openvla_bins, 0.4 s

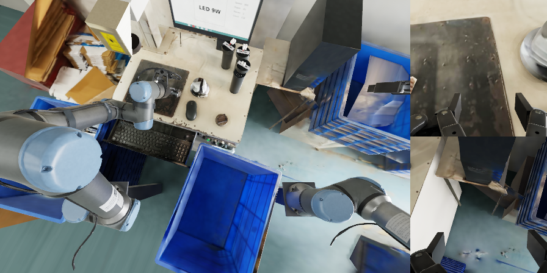R 545 -145 497, 2 -25 97, 100 2 -1, 87. L -175 -261 893, 23 -31 92, 92 38 -10, 62. Camera 868, 0 -24 -97

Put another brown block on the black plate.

128 128 128 128 128 128 254 144 138 124 128 125 118 183
